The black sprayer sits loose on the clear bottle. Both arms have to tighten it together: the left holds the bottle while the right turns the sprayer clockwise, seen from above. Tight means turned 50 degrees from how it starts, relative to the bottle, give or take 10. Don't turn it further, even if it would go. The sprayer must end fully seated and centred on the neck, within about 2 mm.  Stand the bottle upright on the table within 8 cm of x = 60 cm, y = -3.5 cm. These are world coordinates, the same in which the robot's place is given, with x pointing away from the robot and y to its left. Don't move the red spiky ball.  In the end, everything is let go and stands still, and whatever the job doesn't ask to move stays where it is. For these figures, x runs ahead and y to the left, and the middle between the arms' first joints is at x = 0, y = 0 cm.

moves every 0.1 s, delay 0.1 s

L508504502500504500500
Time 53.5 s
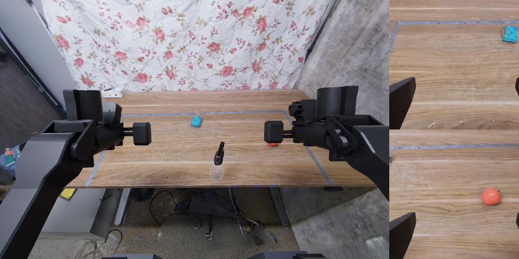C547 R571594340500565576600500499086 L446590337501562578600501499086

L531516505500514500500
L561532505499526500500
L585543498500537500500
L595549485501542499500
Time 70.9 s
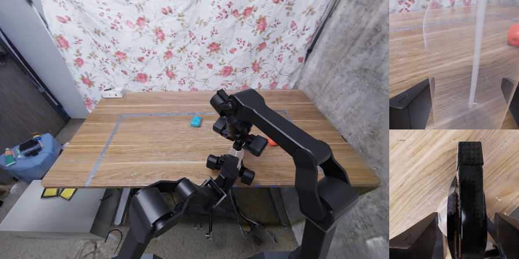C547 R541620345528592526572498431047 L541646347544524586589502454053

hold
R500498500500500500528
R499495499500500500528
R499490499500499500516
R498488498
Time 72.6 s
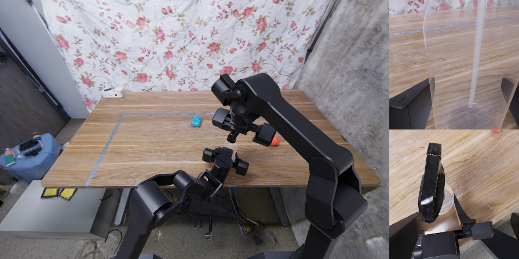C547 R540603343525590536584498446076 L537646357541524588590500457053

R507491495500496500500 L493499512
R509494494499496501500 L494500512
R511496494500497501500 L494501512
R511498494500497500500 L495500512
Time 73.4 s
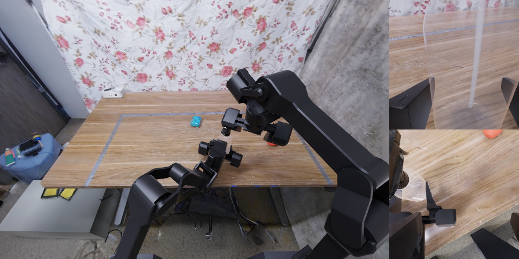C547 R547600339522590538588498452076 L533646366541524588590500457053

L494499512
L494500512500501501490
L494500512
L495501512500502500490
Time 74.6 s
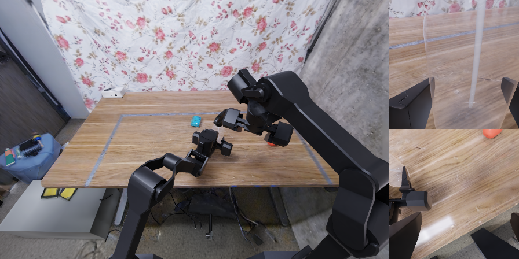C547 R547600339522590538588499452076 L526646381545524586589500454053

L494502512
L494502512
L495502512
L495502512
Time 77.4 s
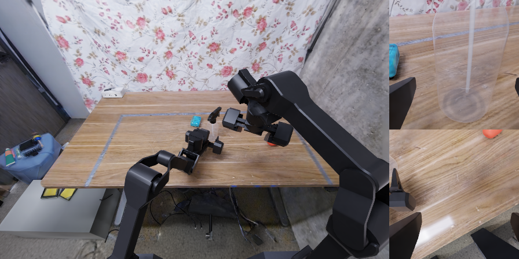C547 R547600339522590538588499452076 L517649384545524586589499454086

L497495495
L497495495
L497495495
L497495495
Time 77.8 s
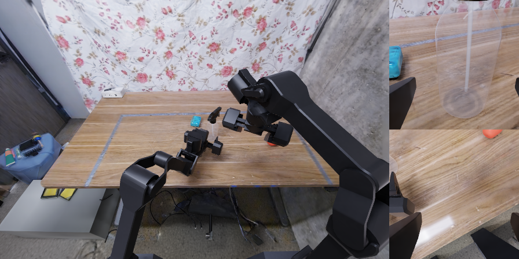C547 R547600339522590538588499452076 L516646382545524586589499454086

L498495496
L498494497
L498494497
L498496497
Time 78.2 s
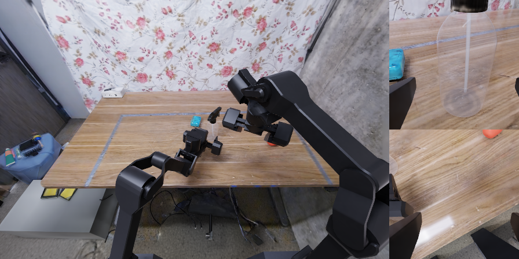C547 R547600339522590538588499452076 L515644380545524586589499454086

L499497498
L499497499
L499497499
L499496498
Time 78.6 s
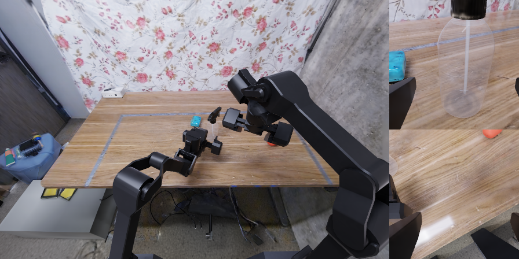C547 R547600339522590538588499452076 L515643380545524586589499454086

L499496498
L499495498
L499497499
L499497499
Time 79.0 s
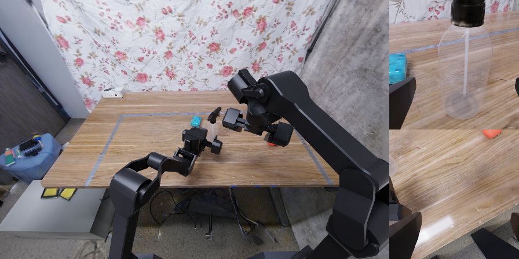C547 R547600339522590538588499452076 L515641379545524586589499454086

L499496499
L499496499
L500496499
L499498499
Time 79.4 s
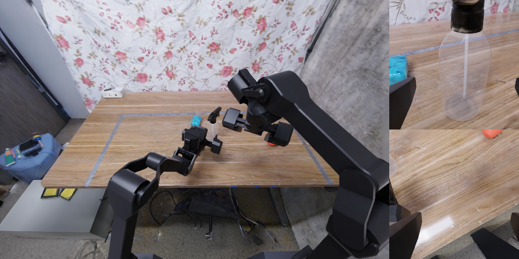C547 R547600339522590538588499452076 L515639379545524586589499454086

hold
hold
hold
hold
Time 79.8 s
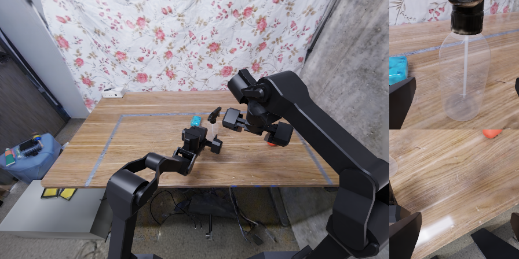C547 R547600339522590538588499452076 L515639379545524586589499454086

hold
hold
hold
hold
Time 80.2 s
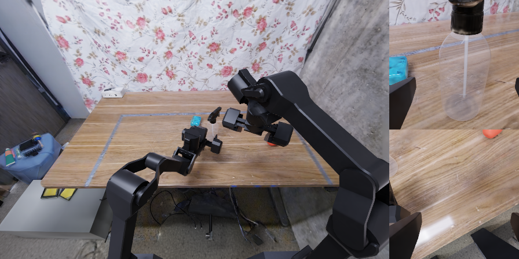C547 R547600339522590538588499452076 L514639379545524586589499454086

hold
hold
hold
hold
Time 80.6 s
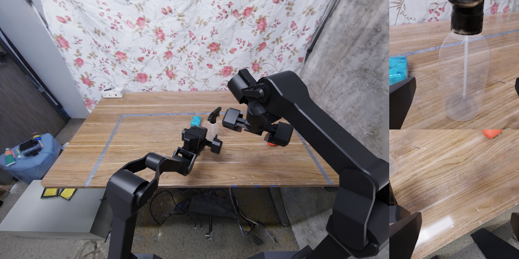C547 R547600339522590538588499452076 L514639379545524586589499454086

hold
hold
hold
hold
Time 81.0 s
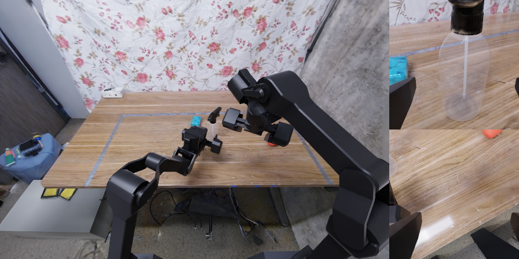C547 R547600339522590538588499452076 L514639379545524586589499454086

done
